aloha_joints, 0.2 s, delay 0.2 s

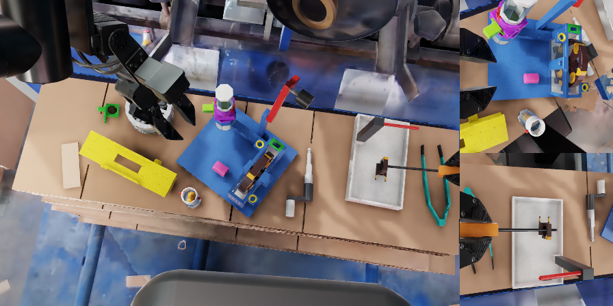R joints 96 -95 -76 -107 -20 13 59, 362 -365 52, 0 32 -95, 100 -3 -1, 19. L joints 81 128 54 -100 30 -1 -52, 372 153 37, -22 -41 -88, -88 48 0, 32. Camera 148 24 773, 25 4 -97, 16 -99 0
[1.410, 2.227, 0.942, -1.738, 0.526, -0.020, -0.915, 0.31, 1.676, -1.650, -1.335, -1.870, -0.357, 0.228, 1.034, 0.18]

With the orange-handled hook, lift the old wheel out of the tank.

[1.410, 2.227, 0.942, -1.738, 0.526, -0.020, -0.915, 0.32, 1.676, -1.650, -1.335, -1.870, -0.357, 0.228, 1.034, 0.05]
